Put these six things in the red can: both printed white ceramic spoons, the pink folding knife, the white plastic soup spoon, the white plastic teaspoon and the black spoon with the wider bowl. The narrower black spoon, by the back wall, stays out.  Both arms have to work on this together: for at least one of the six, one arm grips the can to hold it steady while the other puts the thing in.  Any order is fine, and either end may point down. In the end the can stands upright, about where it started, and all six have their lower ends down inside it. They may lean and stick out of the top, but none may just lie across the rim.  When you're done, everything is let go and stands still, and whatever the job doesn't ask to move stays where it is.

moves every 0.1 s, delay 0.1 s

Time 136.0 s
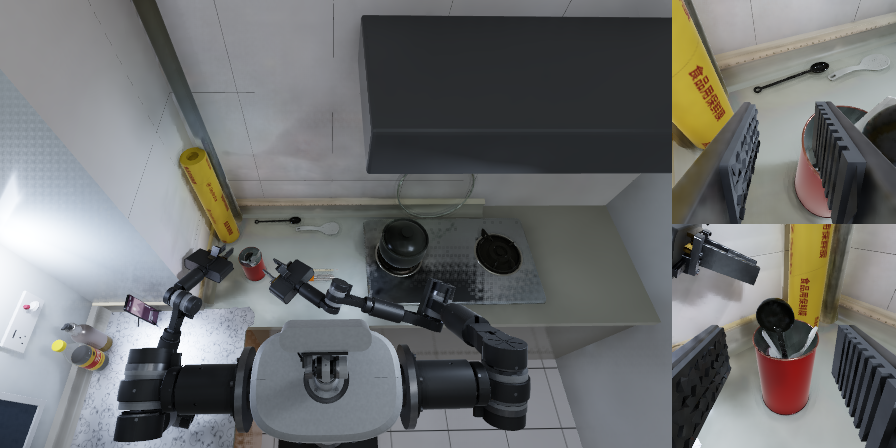C559 R444805391425525561563500578047e584802344 L404810410537546581591499459026e365821278

hold
hold
hold
hold
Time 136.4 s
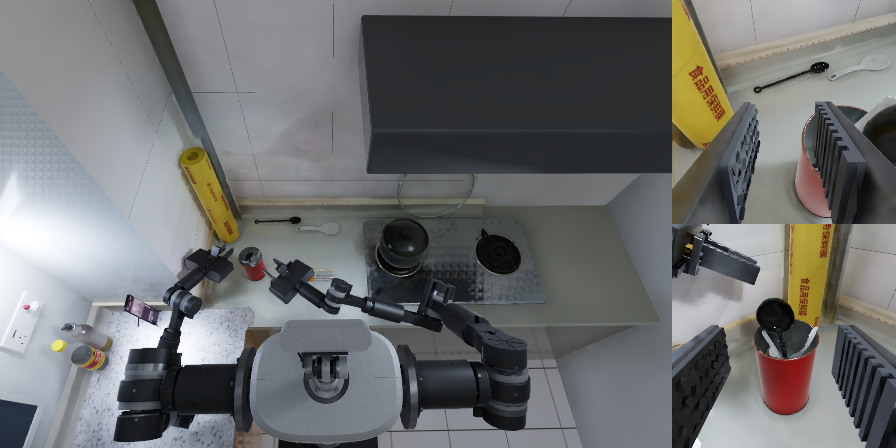C559 R444805391425525561563500578047e584802344 L404810410537546581591499459026e365821278

hold
hold
hold
hold
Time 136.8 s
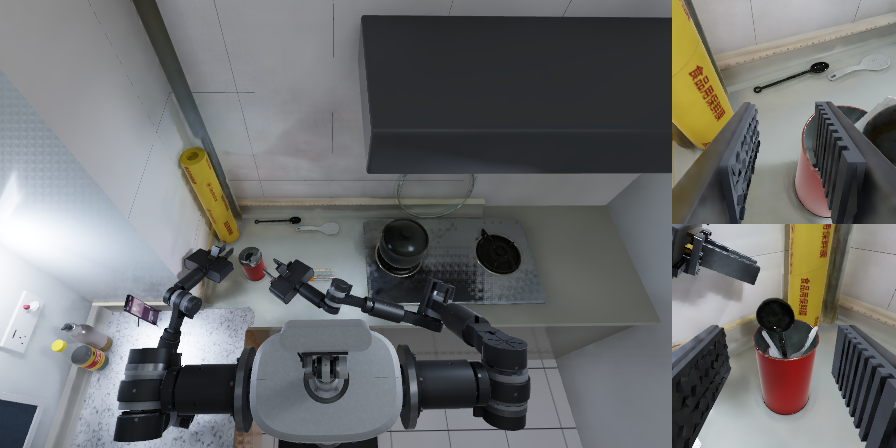C559 R444805391425525561563500578047e584802344 L404810410537546581591499459026e365821278

hold
hold
hold
hold
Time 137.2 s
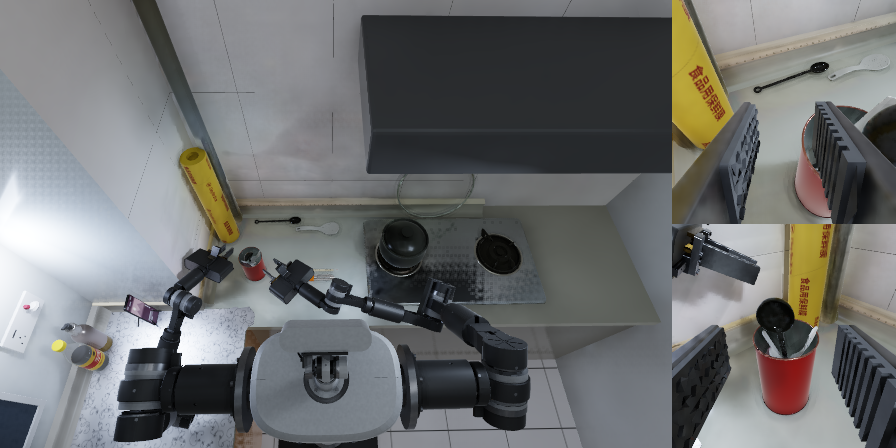C559 R444805391425525561563500578047e584802344 L404810410537546581591499459026e365821278

done
